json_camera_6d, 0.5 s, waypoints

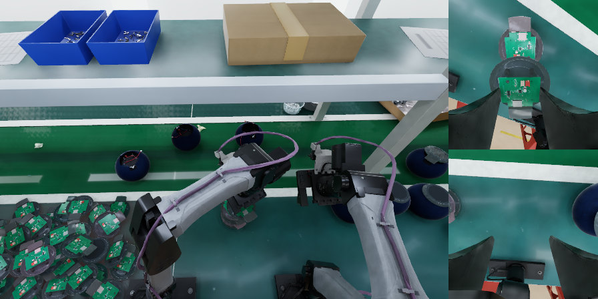R 278 154 676, -8 18 98, 100 -5 9, 86. L 54 167 658, -19 37 91, 86 -39 34, 57. Camera 799, 0 -63 -77
{"right": {"position": [0.278, 0.154, 0.676], "rotation": [-0.062, -0.983, 0.174, 0.995, -0.047, 0.087], "gripper": 0.086}, "left": {"position": [0.054, 0.167, 0.658], "rotation": [-0.481, -0.843, 0.241, 0.856, -0.392, 0.338], "gripper": 0.057}}

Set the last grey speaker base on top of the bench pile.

{"right": {"position": [0.290, 0.158, 0.681], "rotation": [-0.030, -0.971, 0.239, 0.999, -0.023, 0.030], "gripper": 0.087}, "left": {"position": [0.049, 0.158, 0.661], "rotation": [-0.481, -0.858, 0.178, 0.847, -0.403, 0.347], "gripper": 0.043}}
